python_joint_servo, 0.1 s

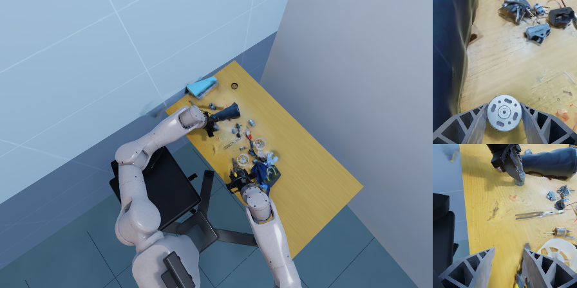R joints -1 -64 -7 -97 82 34 9, 414 166 153, 16 73 -67, 98 -21 0, 24. L joints 61 -25 -61 -76 -35 50 -39, 495 426 23, 46 -18 -87, -38 -93 -1, 28. Camera 259 83 1136, 16 23 -96, 81 -59 -1
right.servo_j([-0.026, -1.122, -0.118, -1.686, 1.431, 0.596, 0.151])
right.gripper.move(0.024)
left.servo_j([1.061, -0.432, -1.060, -1.320, -0.619, 0.867, -0.677])
left.gripper.move(0.028)

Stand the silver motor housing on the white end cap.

left.servo_j([1.054, -0.434, -1.054, -1.317, -0.616, 0.874, -0.682])
left.gripper.move(0.041)
